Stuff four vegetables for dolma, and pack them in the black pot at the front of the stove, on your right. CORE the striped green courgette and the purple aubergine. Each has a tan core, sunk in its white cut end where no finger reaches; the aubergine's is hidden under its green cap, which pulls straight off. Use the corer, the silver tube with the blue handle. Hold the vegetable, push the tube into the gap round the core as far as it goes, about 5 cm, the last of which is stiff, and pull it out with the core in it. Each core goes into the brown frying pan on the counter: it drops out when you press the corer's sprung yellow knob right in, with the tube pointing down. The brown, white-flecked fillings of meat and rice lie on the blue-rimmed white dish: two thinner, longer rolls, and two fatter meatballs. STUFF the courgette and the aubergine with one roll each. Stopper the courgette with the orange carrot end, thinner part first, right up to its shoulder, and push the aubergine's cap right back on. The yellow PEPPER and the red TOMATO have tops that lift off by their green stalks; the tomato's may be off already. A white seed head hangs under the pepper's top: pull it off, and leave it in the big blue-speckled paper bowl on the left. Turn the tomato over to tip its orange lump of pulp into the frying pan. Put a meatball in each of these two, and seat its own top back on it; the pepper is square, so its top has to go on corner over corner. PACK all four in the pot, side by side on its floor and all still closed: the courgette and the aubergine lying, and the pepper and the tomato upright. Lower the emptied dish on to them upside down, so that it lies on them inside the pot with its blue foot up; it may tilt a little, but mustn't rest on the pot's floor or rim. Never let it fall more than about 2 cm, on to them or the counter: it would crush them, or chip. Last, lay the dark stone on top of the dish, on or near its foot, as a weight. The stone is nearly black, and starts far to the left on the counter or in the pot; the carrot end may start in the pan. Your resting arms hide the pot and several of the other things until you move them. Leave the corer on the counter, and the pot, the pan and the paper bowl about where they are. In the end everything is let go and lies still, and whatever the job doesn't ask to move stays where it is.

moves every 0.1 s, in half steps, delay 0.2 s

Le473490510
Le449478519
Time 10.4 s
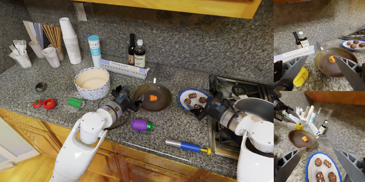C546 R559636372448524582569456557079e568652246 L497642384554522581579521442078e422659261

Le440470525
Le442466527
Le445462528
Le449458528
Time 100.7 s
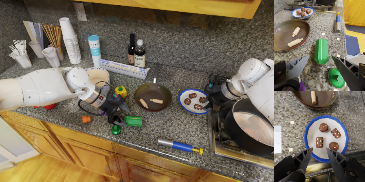C546 R580659373476593530540482590038e582583274 L487662356564577495493500400069e404568298

R493520508 L518516498
R497510505498502500462 L509506502500502500460
R498504502498502500462 L504498501500502500460
R498500500500500500475 L503496503502500500460
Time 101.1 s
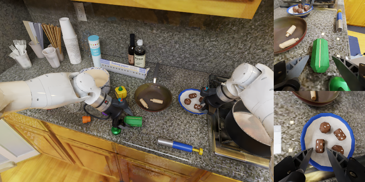C546 R578664374476593529540482590032e580586276 L491667355564577494492499400062e407570300

R498500500500500500475 L502496502500500500460
R500500500500500500475 L502496502500500500460
L502496502500500500460
R500484500 L502480502
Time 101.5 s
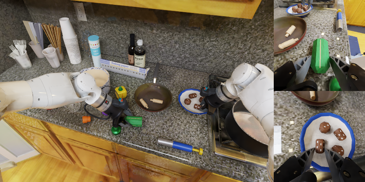C546 R578664375476593529541482590026e579586276 L491667355564577494491499400046e407570300

R498466498 L502462502
R484444493504496491490 L513446501501502487490
R468432486507492484490 L520440498501502477490
R456438479510486479490 L524456497499502469490
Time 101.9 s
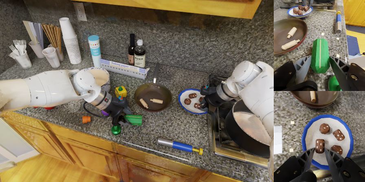C546 R577661374477593529541482590026e580584275 L492663355565576494491500400046e406569299

R454452477511486477490 L531468493500504463490
R448462470511484475490 L527480494498504462490
R447462473511484475490 L527480494498502462490
R447462473511486475490 L528480498500502461490
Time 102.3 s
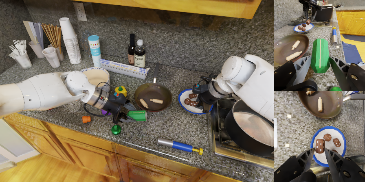C546 R568651369488594533530472591026e586573267 L497654354581559492489502401046e402573298

R447462473512486473490e504472481 L528482496500504461490
R445464473511484473490e499476486 L522486497499502466490
R439462474511484477490 L520488498498502470490
R442462476511484475490 L514490499500502480490
